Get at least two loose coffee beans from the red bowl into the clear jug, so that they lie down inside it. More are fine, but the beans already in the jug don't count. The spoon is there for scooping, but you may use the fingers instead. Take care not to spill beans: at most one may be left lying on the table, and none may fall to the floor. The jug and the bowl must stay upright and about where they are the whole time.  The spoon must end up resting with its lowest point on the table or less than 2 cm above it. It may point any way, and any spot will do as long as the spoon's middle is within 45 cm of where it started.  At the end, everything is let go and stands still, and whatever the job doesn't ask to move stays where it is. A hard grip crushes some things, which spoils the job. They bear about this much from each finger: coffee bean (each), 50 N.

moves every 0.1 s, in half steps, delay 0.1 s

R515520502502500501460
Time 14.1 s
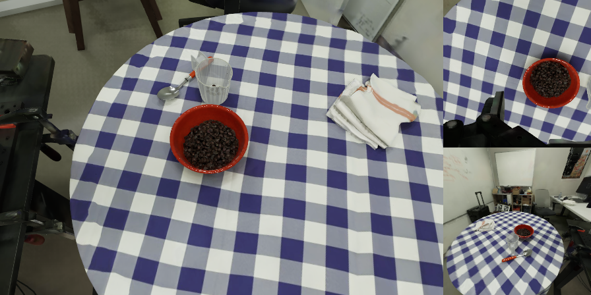C564 R450545315510599487493513599088e329459300

R532542506503500502460
R550564508503500502460
R563580509503500502460
R567588507503502502460
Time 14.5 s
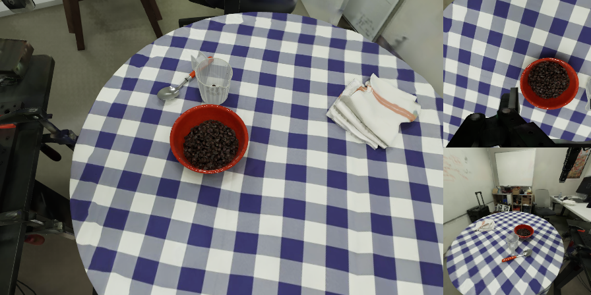C564 R454551316508599488492512599055e335457301

R568590505504502500468
R569588503503502499478
R571584504503502499488
R557560500
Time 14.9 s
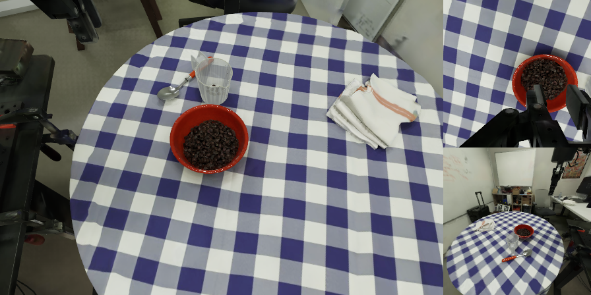C564 R461565318507599491492509599023e349453302

R558560501
R561562501
R566572501499502497500
R554558501
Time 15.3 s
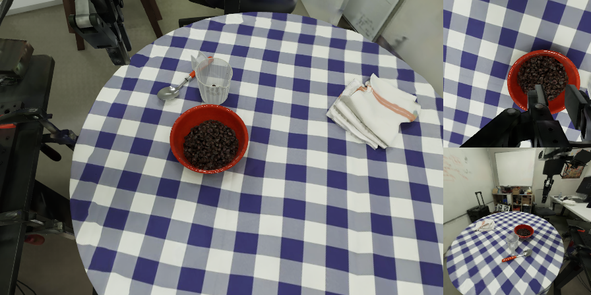C564 R467574318506599492492509599023e361452303

R556564502500502500500
R560570502
R563578505501502498500
R553564503
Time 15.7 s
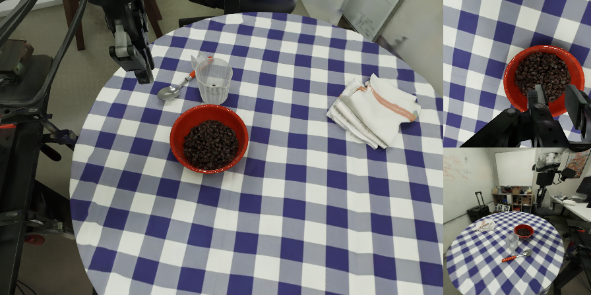C564 R473584319505600492493508599023e374453304

R553570503
R553574503501500498500
R554582504
R547566501
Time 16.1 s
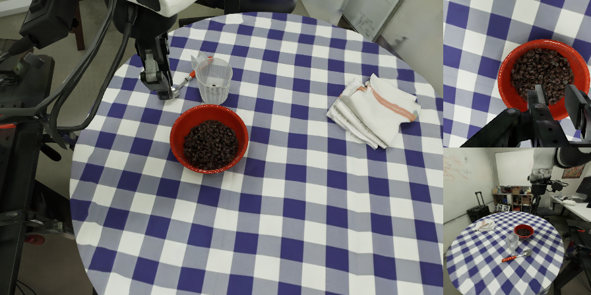C564 R478595320504600493492507599023e386456304

R547570501501502498500
R548576499
R549580500502502497500
R548590499504502498500
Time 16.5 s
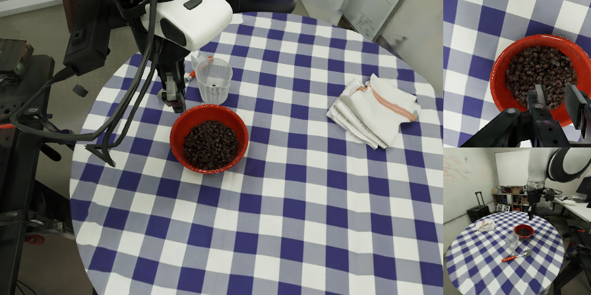C564 R482606321503600494493506600023e398461304

R545596500
R540582500
R538582500503502499500
R535576501
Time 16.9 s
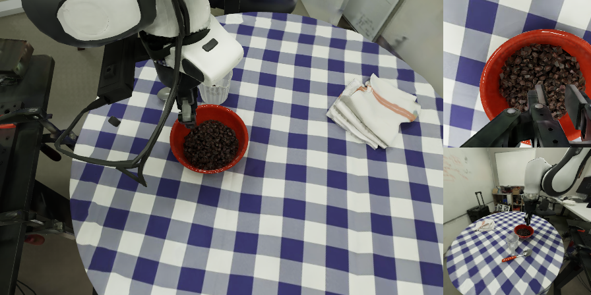C564 R485619321501600496493504600023e409468304

R532560501
R529554499502500497500
R524548499
R523542498
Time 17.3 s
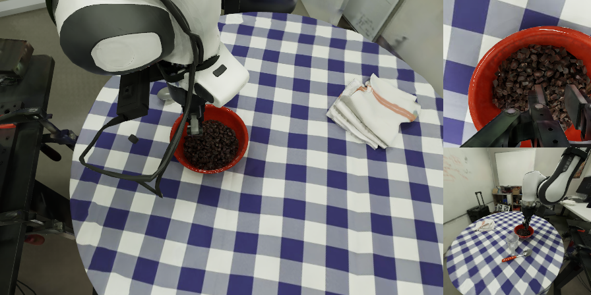C564 R487628322500600497494503600023e416474304

R521530497502500497500
R519524496
R518520497
R518520497
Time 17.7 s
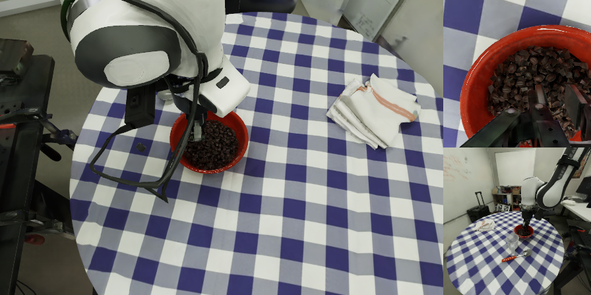C564 R487632322499600498494502600023e420477304

R517520496502500497500
R515516495
R516516494
R516516494504500498500
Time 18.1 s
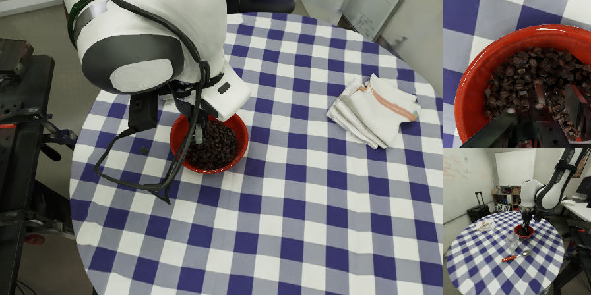C564 R487635322499600498494501600023e422479304

R515512495
R515508495
R514504500
R513500501503498495500
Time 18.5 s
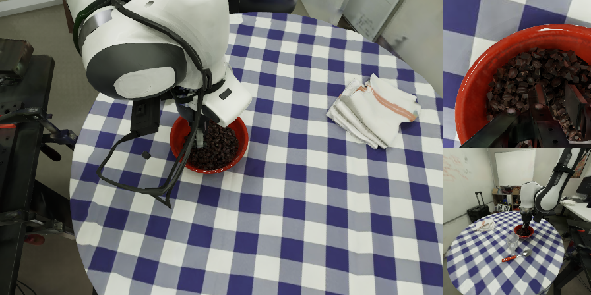C564 R488636321498600499495501600023e423480304

R513500501503498495500
R512500500503498495500
R512500500
R510498499
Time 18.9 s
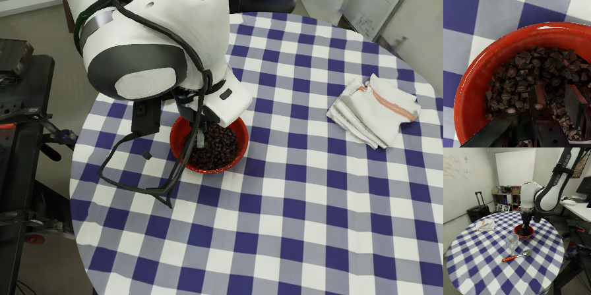C564 R488637321499600499495501600023e423480304

R510498499
R510498499
R510498499
R510498499
R508500498
R504500498
hold
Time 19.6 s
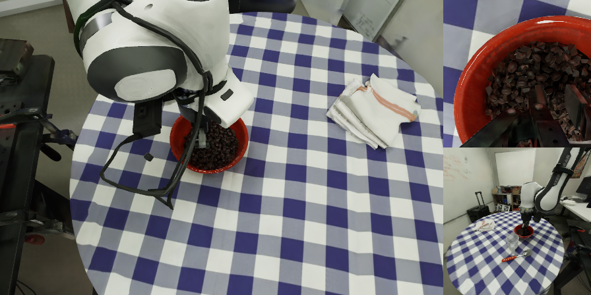C564 R489636321500600500494500600023e423480303

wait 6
R501504498
R500506496
R502512497
R502516497
R502516497
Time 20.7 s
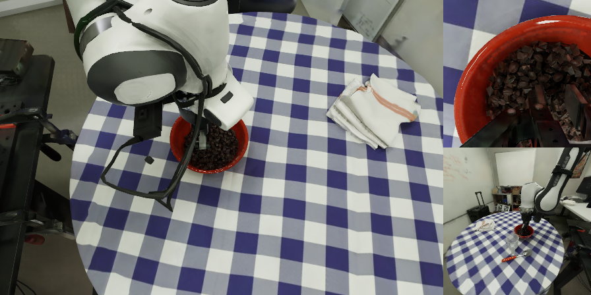C564 R489637321500600501494499600023e424481303

R504518498
R507518497
R508516495
R508518495
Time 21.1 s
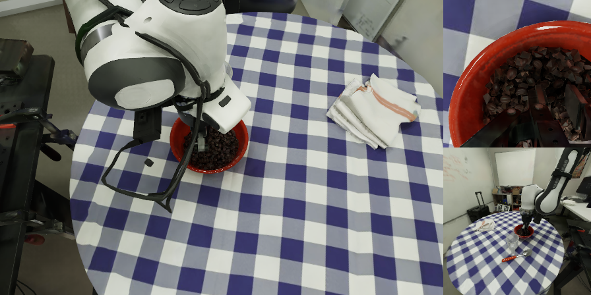C564 R488640321500600501494499600023e425482303

R500500500500500500500
hold
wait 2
R500500500500500500477
R500500500500500500477
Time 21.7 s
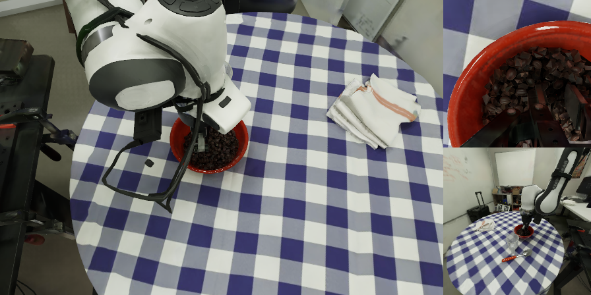C564 R489640321500600501494499600021e425482303

R498502499500500500480
R498502499500500500490
R498502499500500500493
R498502499500500500493
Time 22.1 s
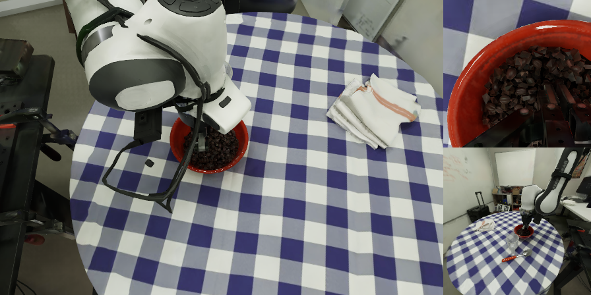C564 R489640321501600501494499600007e425482303

R498498499500500500493
R498496499
R498470499
R498444499
R498430499
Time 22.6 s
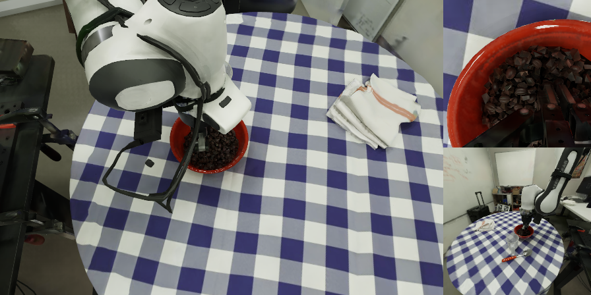C564 R489639322501600502494498600007e424481302

R493422496
R484436495
R478454493497502505493
R477470495497502508493
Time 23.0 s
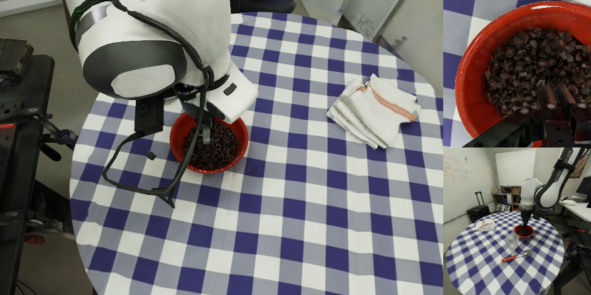C564 R491631322503600502493498600007e421478301

R476480497497502508493
R478484498498502506493
R481484497498502506493
R482484498498502506493
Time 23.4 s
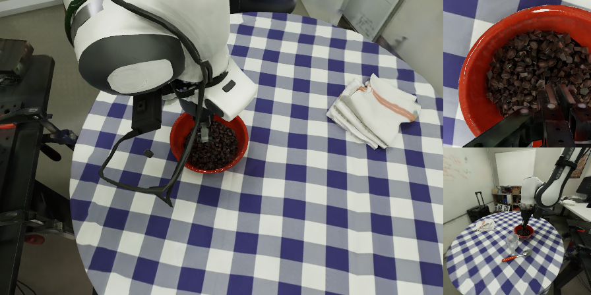C564 R490631322503600502493498600007e420477301

R483482497
R483482497
R483482497
R483482497
R483482497
R487484499
R488486500
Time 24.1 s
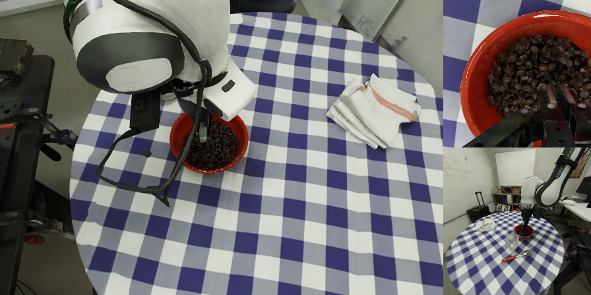C564 R489630321501600501494499600007e419476301

R493492500
R496498500
hold
hold
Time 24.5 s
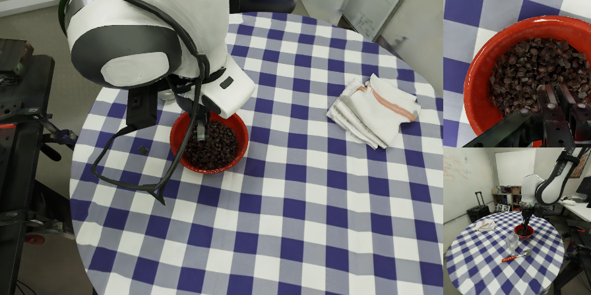C564 R489629321500600501494499600007e418475301

hold
R500478507
R502456515
R507432545
R512416571
R514426590
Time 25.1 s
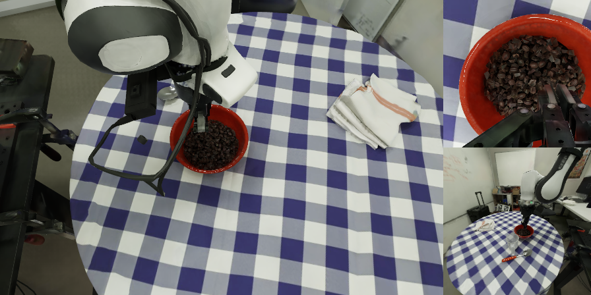C564 R489622326500600502493498600007e415472303

R519442597
R520460596
R523484595
R527498595
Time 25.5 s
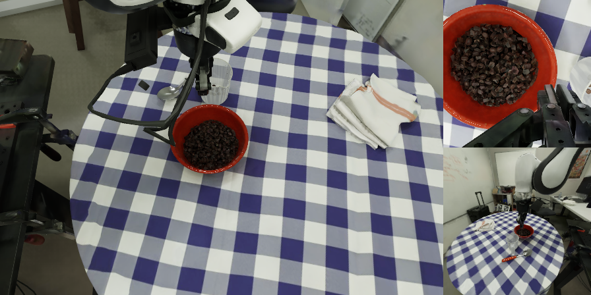C564 R490613340500600502492498600007e411469307

R529508582498506499493
R531532581
R532554580
R530556557
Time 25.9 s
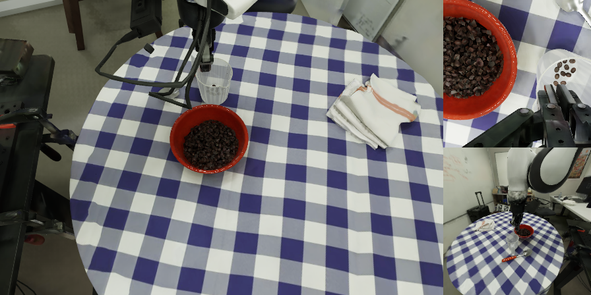C564 R491613352500600502492498600007e413471311

R529570540
R531576522496504500493
R530568512495504497493
R531566510496502495493
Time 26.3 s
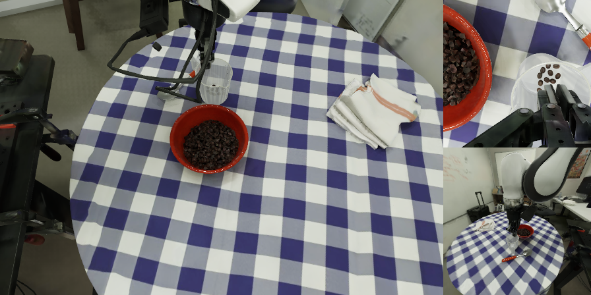C564 R491620357497600502493498600007e417476314

R530562509497502493493
R530558509497502493493
R531548508498502492493
R531544508496502491493
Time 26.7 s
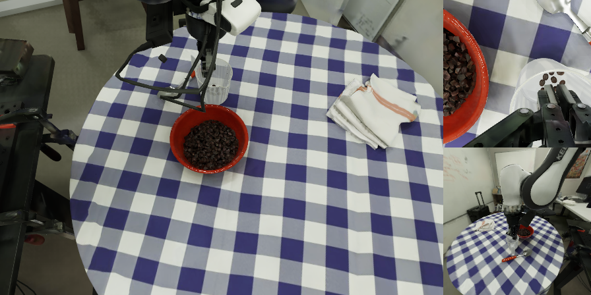C564 R491626357496600502493498600007e421479315

R528540508496502491493
R526540507496502491493
R525540509498502492493
R526540507498502492493
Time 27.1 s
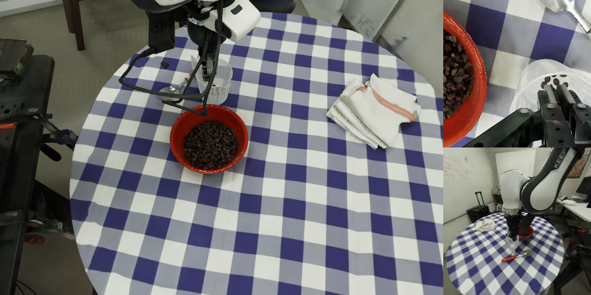C564 R491629357497600501493499600007e422481316

R526540507497502493493
R526536507497502493493
R526530507498502492493
R526526507498502492493
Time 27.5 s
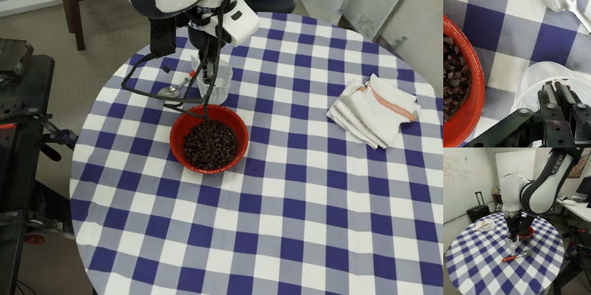C564 R491631357496600501493498600007e423483316

R525522506496502491493
R525522506496502491493
R525522506498502492493
R523520508498502492493
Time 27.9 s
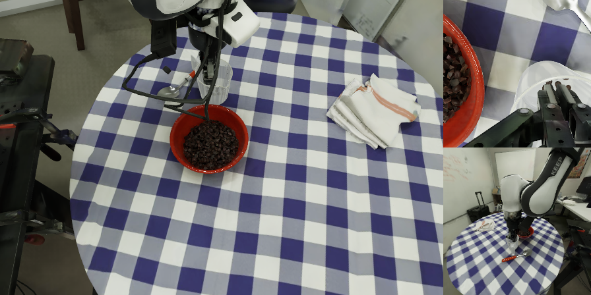C564 R492631357497600501493499600007e424483317

R525520506498502492493
R525522506498502492493
R523522505497502493493
R522522507497502493493
R522522507497502493493
R522522507497502493493
R522522507497502493493
R522522507497502493493
R520520506497502493493
R514516504
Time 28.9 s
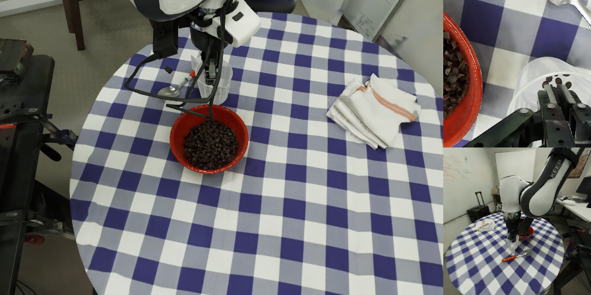C564 R493633357499600500494500600007e424484317

R509508501
R507502500
R506498499
R503498499
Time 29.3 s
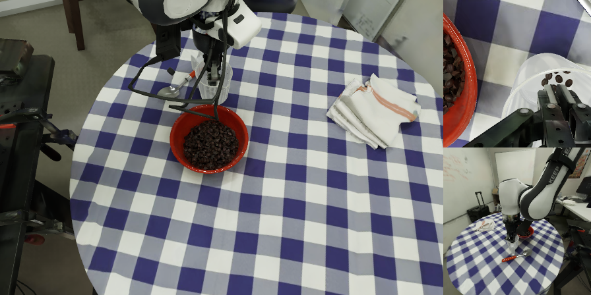C564 R494634358500600500494500600007e425486318

hold
hold
R500498500501500498514
R498498499501500498507
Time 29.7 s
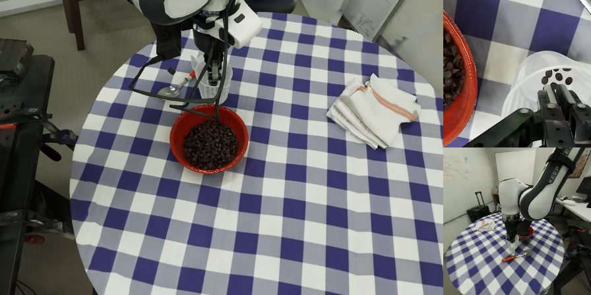C564 R495634358500600500494500600007e425486318

R498498499500500500507
R497498498
R495470497
R495444497
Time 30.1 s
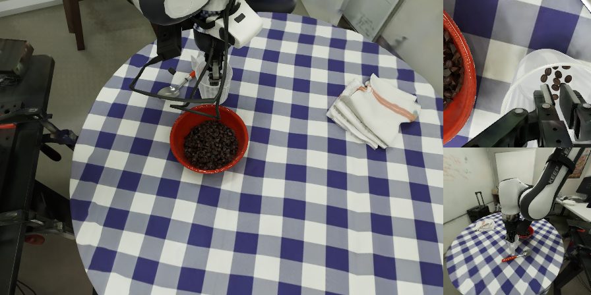C564 R495634358501600500494500600014e424485318

R496402483
R490368470
R482380439500500504509
R472404414500498507509
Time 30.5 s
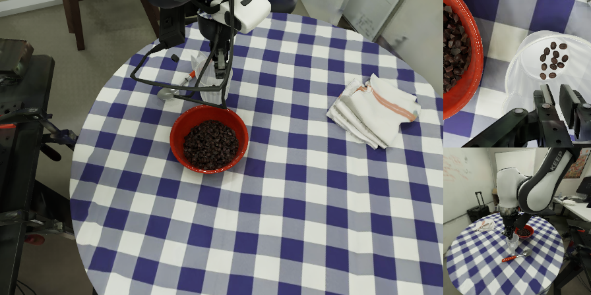C564 R499622357504600499495501600016e421480316

R464436397502498508507
R461464419504498509500
R462484422504498509500
R465498424504496509500
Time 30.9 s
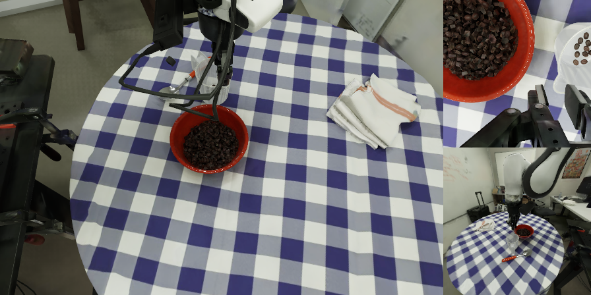C564 R499616343504600498495502600023e416474310

R469504419505496508500
R473514412506498506500
R478522411505498503500
R480522426505498503500
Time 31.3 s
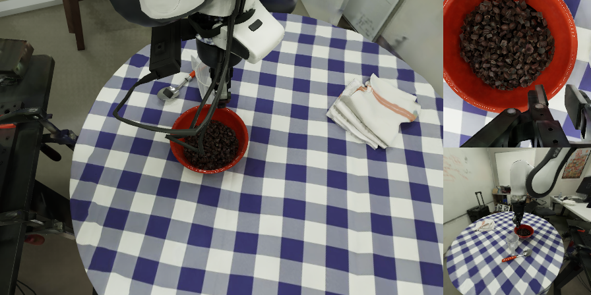C564 R498618330501600498495502600023e417474306

R483538437505496503500
R484546450506496502500
R487544464506496502500
R488546474506498502500
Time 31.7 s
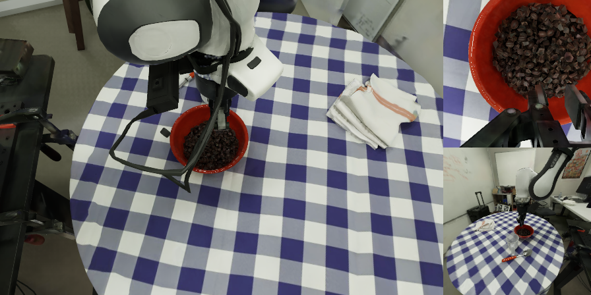C564 R497624320501600498495502600023e419476303

R491544480
R492540486
R495528490
R497524493
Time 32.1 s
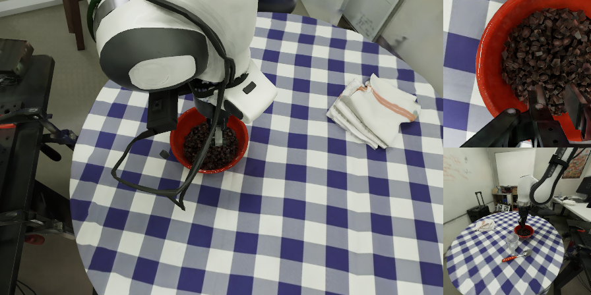C564 R496630318500600499496501600023e422479302

R500520496
R500520496
R503522495
R503518495
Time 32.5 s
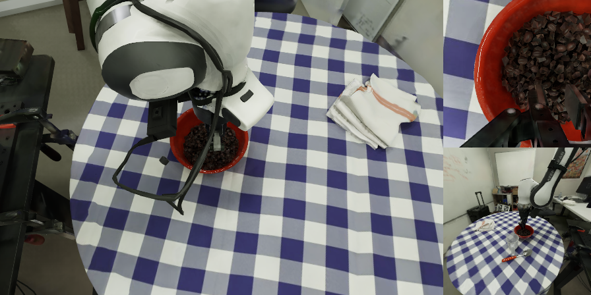C564 R496633318500600500496500600023e423480302

R502518497
R502518497
R502514497
R502510497
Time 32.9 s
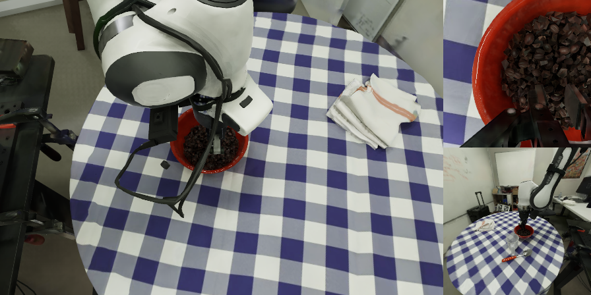C564 R496636318500600500496500600023e424482302

R502506497
R502502497
hold
hold
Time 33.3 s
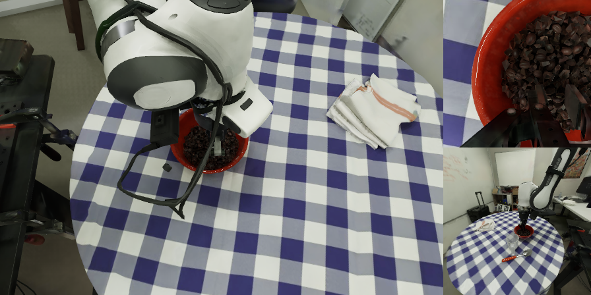C564 R496636317500600500494500600023e425483301

hold
hold
hold
R500500504
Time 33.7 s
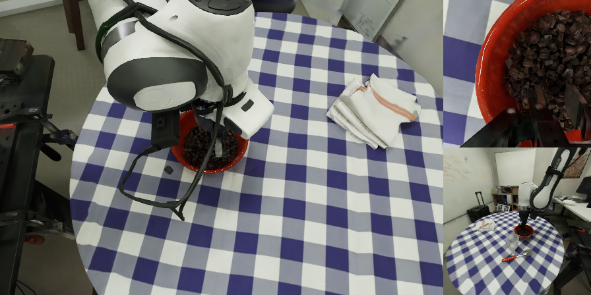C564 R496636317500600500494500600023e425483301

R498500506
R498500506
R498500506
R500500504
R500500504
R500500504
hold
R498502503
R499506502
R499512502
R499516502
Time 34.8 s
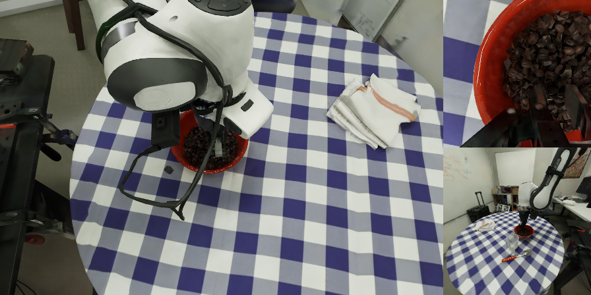C564 R496637317500600500494500600023e425483301

R502516501
R502516501
R503518499
R503516499
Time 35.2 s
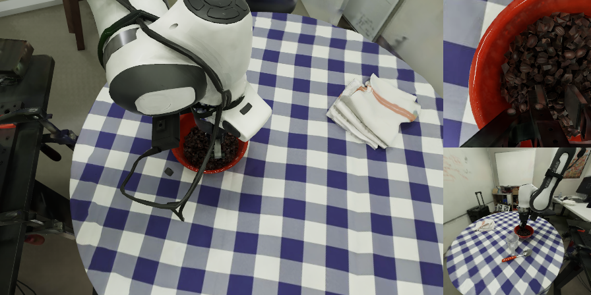C564 R496639318500600501494499600023e426484301

R502516497
R500500500
hold
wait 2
R500500500500500500477
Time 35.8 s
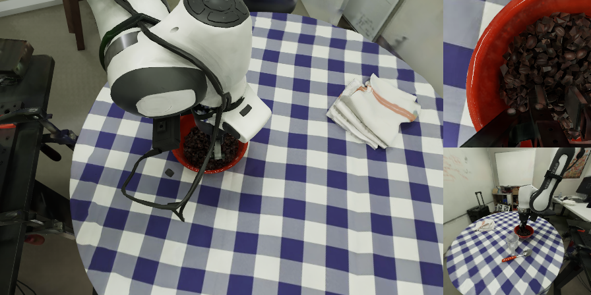C564 R496640318500600501494499600023e427485301

R500500500500500500477
R498502499500500500480
R498502496499500502490
R498502496499500502493
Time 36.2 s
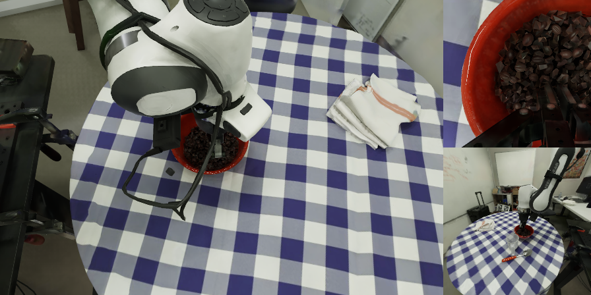C564 R496640318500600501494499600008e427485301

R498502496499500502493
R498500496499500502493
R498496496
R498470496
R498444496
R496430495
R490422496
R482438495
